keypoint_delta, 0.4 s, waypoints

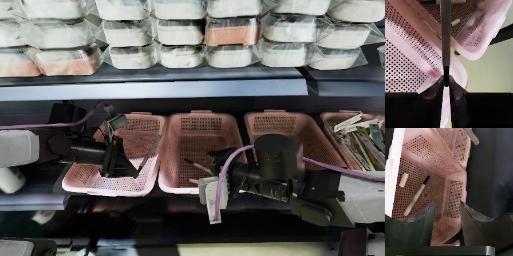R 45 395 322, -79 35 50, -12 -89 43, 38. L -163 435 324, 81 51 28, 53 -45 -72, 8. Camera 532, -1 65 76, 100 1 0

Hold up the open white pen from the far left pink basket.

R468477504506529461472522443 L545484491513480470525484452
